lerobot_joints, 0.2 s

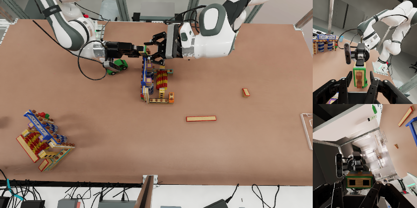R joints 9 1 24 -142 127 107 -41, 395 -38 377, 12 99 12, -35 15 -92, 64. L joints 8 9 -49 -118 -80 128 93, 395 -28 383, -21 -91 -36, -93 7 36, 53. Camera 839 24 935, -32 0 -95, -1 100 0
{"right_j1.pos": 9.4, "right_j2.pos": 1.2, "right_j3.pos": 24.0, "right_j4.pos": -142.3, "right_j5.pos": 126.8, "right_j6.pos": 106.5, "right_j7.pos": -41.3, "right_grip.pos": 72, "left_j1.pos": 8.2, "left_j2.pos": 8.7, "left_j3.pos": -48.7, "left_j4.pos": -118.4, "left_j5.pos": -79.6, "left_j6.pos": 127.8, "left_j7.pos": 92.8, "left_grip.pos": 60}

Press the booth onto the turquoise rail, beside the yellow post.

{"right_j1.pos": 9.4, "right_j2.pos": 1.2, "right_j3.pos": 24.0, "right_j4.pos": -142.3, "right_j5.pos": 126.8, "right_j6.pos": 106.5, "right_j7.pos": -41.3, "right_grip.pos": 27, "left_j1.pos": 7.3, "left_j2.pos": 10.3, "left_j3.pos": -48.8, "left_j4.pos": -117.5, "left_j5.pos": -78.8, "left_j6.pos": 129.2, "left_j7.pos": 92.8, "left_grip.pos": 61}
